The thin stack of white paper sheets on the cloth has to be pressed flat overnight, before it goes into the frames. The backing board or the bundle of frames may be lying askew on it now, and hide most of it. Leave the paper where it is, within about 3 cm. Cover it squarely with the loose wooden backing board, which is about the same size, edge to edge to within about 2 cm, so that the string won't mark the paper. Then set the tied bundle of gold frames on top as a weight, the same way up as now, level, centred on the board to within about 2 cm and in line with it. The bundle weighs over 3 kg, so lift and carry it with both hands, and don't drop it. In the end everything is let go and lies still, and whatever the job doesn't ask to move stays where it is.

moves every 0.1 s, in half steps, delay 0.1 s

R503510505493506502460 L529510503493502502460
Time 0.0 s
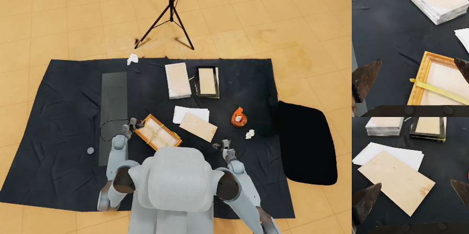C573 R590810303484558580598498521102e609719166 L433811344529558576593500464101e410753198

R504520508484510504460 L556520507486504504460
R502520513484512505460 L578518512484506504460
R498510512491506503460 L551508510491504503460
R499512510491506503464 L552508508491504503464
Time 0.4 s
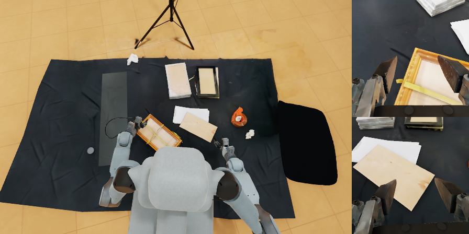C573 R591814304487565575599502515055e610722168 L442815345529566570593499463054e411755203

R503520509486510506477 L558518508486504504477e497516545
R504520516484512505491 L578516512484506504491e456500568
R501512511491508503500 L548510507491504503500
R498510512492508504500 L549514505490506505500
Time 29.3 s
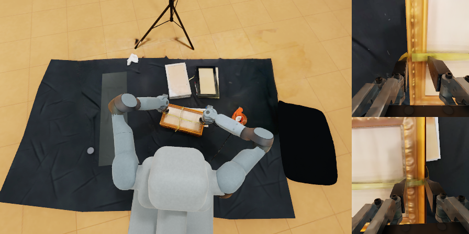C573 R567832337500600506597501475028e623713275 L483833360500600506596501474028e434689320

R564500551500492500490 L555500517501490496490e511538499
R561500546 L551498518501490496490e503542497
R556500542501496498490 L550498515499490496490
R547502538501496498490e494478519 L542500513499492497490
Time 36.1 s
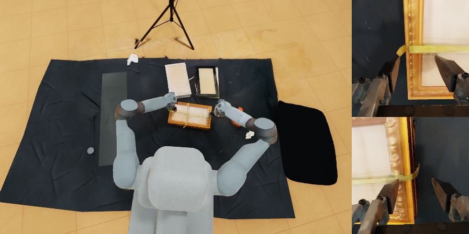C573 R586835349497600506598504481052e620696285 L497833364502600506599499484053e434706318

R497506503499498489500 L497508501
R499510504 L497512501
R504514501 L497514501
R503514499500500500496 L499512504500500500495
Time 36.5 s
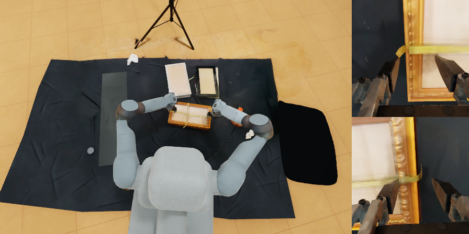C573 R585836349501600505598500482052e616695290 L497835363502600506599499484052e434707317

R503512499500500500495e488498511 L499512504500500500495
R504510501501498498490e488494513 L497510501499502502490
R500500500500500500492 L500500500500500500493
R500500500500500500495 L500500500500500500495
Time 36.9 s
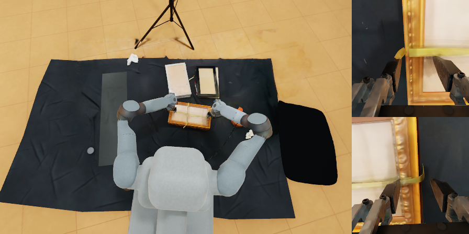C573 R584837349500600505598501482044e615695291 L497837364502600506599499483043e435708317

R502498501
hold
R503498499500500500495
R503498499500500500495 L499502502
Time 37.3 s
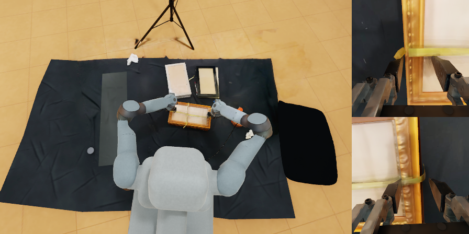C573 R584837349500600505598501482042e615695291 L497837364502600506599499483042e435708317

R500500500 L500500500
R500500500 L500500500
hold
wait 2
R497500501500500500489 L496500501500500500486
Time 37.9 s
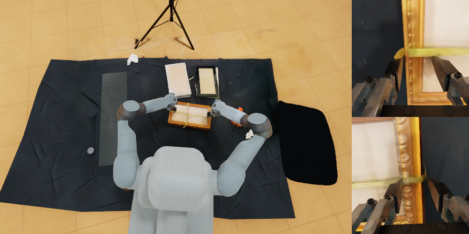C573 R584837349500600505598501482040e615695291 L497837364502600506599499483042e435709317

R493500502500500500489 L489500501500500500486
R496500501500500500480 L491500501500500500478
R502500501500500500485 L496500501500500500485
R504500499500500500473 L498500499500500500473
